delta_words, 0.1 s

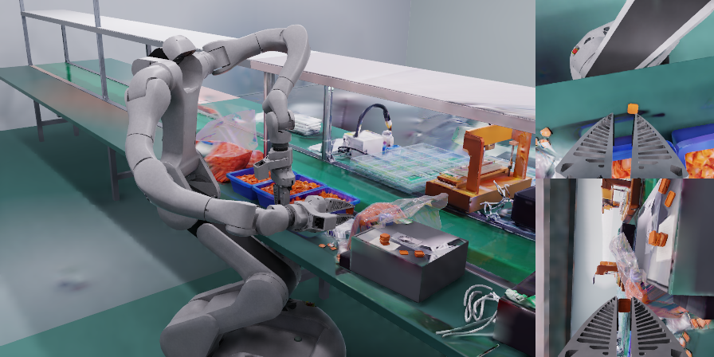R 240 673 1565, 77 18 61, -9 98 -18, 21. L 50 806 1853, 3 100 3, -43 -1 90, 32. Camera 869, 0 34 94, 100 0 0

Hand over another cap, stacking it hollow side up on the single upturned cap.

R right 48 up 13 near 36 tipnear 23 ccw 4 close 2 L left 7 down 32 away 15 cw 5 tipright 2 open 1
